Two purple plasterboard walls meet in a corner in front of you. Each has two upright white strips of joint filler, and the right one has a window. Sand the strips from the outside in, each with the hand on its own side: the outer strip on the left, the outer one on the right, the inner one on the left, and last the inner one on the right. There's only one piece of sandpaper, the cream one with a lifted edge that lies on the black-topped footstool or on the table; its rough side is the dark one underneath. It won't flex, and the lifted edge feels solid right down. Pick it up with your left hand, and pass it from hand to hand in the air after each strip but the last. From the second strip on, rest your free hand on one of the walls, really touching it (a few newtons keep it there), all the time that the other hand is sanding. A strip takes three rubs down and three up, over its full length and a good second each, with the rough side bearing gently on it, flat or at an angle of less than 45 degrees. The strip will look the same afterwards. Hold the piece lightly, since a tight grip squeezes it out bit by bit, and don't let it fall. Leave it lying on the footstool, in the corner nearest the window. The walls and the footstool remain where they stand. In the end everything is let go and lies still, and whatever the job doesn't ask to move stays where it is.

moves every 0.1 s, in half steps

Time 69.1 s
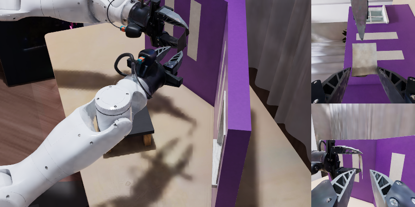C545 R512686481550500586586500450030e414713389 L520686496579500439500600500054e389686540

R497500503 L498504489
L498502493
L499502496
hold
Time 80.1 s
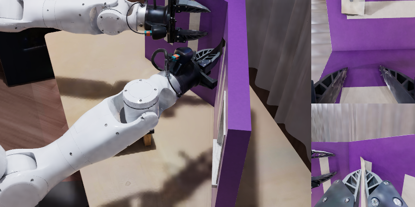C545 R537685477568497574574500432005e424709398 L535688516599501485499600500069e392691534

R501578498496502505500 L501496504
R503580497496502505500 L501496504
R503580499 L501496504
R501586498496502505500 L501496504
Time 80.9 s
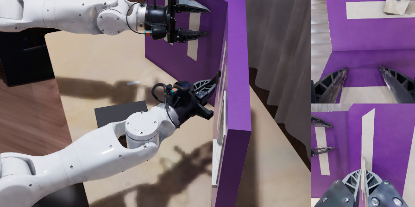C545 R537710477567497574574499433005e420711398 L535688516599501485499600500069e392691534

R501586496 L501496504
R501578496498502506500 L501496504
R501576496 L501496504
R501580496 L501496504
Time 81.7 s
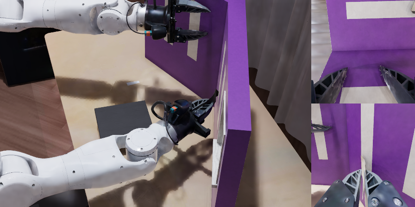C545 R537724477568502573573501432005e420711399 L535688516599501485499600500069e392691534

R505414498 L501496504
R506408496 L501496504
R504406495 L501496504
R504402495 L501498504
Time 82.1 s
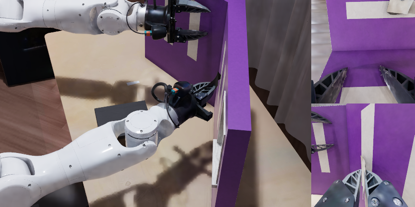C545 R537709477568502573573501432005e420711398 L535688516599501485499600500069e392691534

R506402496 L501496504
R506402496 L501496504
R504402495 L501496504
R504402495 L501496504
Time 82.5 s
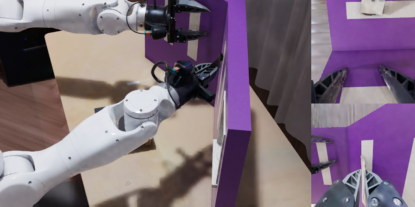C545 R537693477568502573573501432005e423710398 L535688516599501485499600500069e392691534

R504406495 L501496504
R504412495 L501496504
R504418495 L501496504
R504476495 L501496504
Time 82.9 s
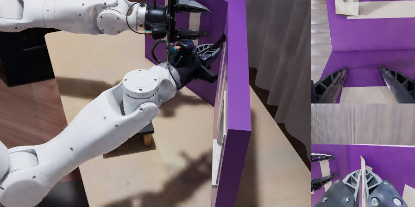C545 R537678477568501573573500432005e426708399 L535688516599501485499600500069e392691534

R504534495 L501498504
R501550496 L501496504
R503570497 L501496504
R503576497 L501496504
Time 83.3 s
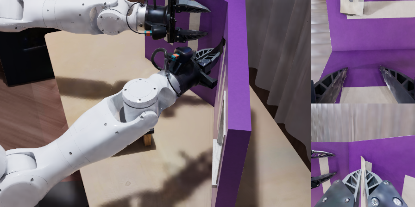C545 R537684477568497573573499432005e424709399 L535688516599501485499600500069e392691534

R501580496 L501496504
R501584496496502505500 L501496504
R503582497 L501498504
R501586496496502505500 L501498504
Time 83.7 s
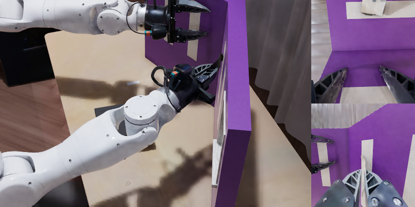C545 R537697477568497574574499432005e421711398 L535688516599501485499600500069e392691534

R502588494496502505500 L501496504
R501588496 L501496504
R501586496495502507500 L501496504
R502588494495502507500 L501496504
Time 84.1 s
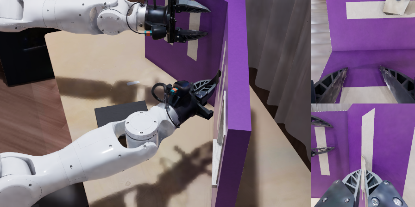C545 R537710477568498574574499432005e420711398 L535688516599501485499600500069e392691534

R502586494 L501496504
R501578496 L501498504
R501576496 L501498504
R501578496 L501496504
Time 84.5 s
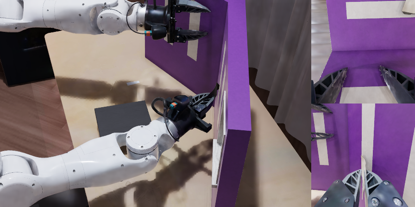C545 R537723477568498574574499432005e420711399 L535688516599501485499600500069e392691534

R501568496 L501496504
R502510494 L501496504
R503454497 L501496504
R503424497 L501496504
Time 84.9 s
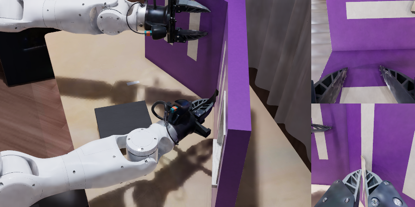C545 R537724477568502574574500432005e420711399 L535688516599501485499600500069e392691534

R505414498 L501498504
R506410496 L501498504
R504406495 L501496504
R504402495 L501496504
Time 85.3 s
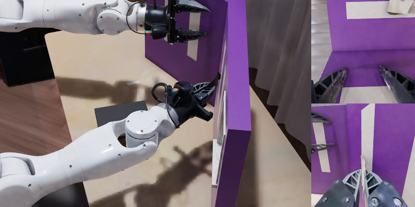C545 R537709477568502574574500432005e420711398 L535688516599501485499600500069e392691534

R506400496 L501496504
R506402496 L501496504
R506402496 L501498504
R504404495504502495500 L501498504
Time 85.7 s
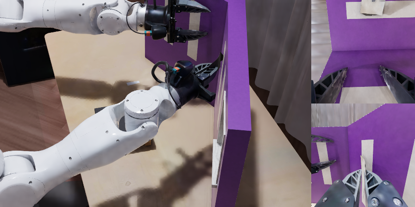C545 R537695477568502574574501432005e422710398 L535688516599501485499600500069e392691534

R504404495504502495500 L501496504
R504412495 L501496504
R504416495 L501496504
R504446495 L501496504
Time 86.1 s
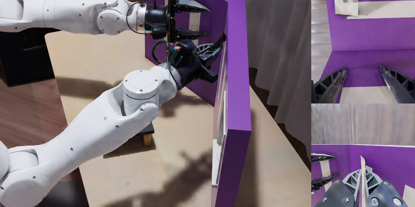C545 R537678477568501574574501432005e427708399 L535688516599501485499600500069e392691534

R504474495 L501498504
R504494495 L501496504
R504494495 L501496504
R503494497 L501496504
R501494496 L501496504
R503496497 L501496504
R503496497 L501498504
R503496497 L501498504
R501496496 L501496504
R477496498499500508500 L501496504
R453498503499498516500 L501496504
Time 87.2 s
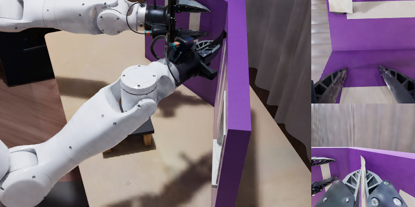C545 R535676476568503573573503432005e426708399 L535688516599501485499600500069e392691534

R433512510498492525500 L499498502
R426526512497488533500 L496498499
R452516509499492521500 L496498499
R462524506499494521500 L491498495
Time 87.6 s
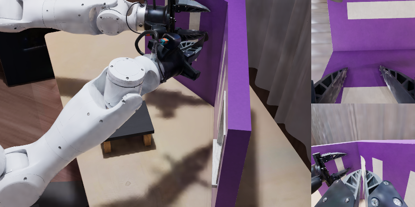C545 R525678477564514576575513435005e423710400 L535688516599500486500600500069e392691534

R456548504497490533500 L488500492
R450554504498488537500 L485500488
R452552504498490537500 L485500488
R452550504498490537500 L484502490
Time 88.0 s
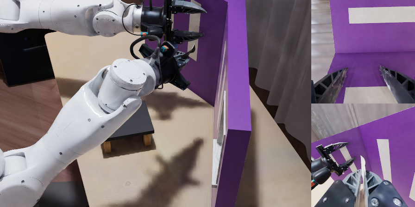C545 R517687477553530579573532439005e424709396 L532688514599500486500600500069e389692535

R447566501491488539500e548460375 L484502490
R440576502491486545500e541458396 L482500492
R441578500491486545500e534460421 L482500492
R446572498489486543500e526466443 L483500494
